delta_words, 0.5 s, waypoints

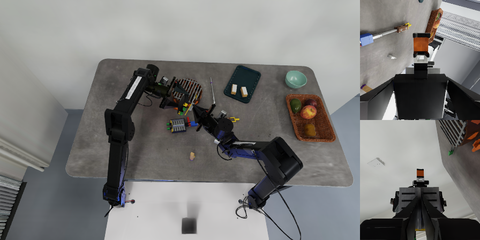R 79 775 506, -60 -1 80, -36 90 -26, 5. L 27 768 540, 91 37 -19, 41 -88 26, 76. Camera 979, 2 87 49, 100 -2 0

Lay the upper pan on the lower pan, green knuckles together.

R left 15 away 9 ccw 1 tipright 1 close 5 L right 0 tipaway 0 close 41
